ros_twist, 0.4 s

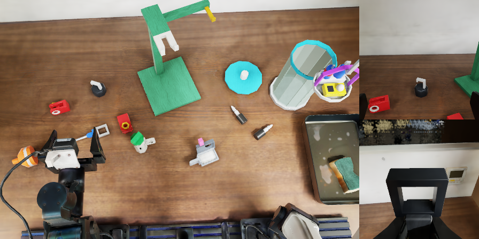R 303 -357 507, 97 -12 -22, -11 -99 2, 18. L 242 258 203, 100 4 -6, 4 -100 -2, 94. Camera -1 5 890, 36 0 -93, -4 -100 -1

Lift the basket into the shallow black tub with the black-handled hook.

right_twist: {linear: {x: -0.092, y: -0.034, z: -0.071}, angular: {x: 0.01, y: 0.01, z: -0.13}}
right_gripper: {position: 0.000}
left_twist: {linear: {x: 0.000, y: 0.000, z: 0.000}, angular: {x: 0.00, y: 0.00, z: 0.00}}
left_gripper: {position: 0.094}
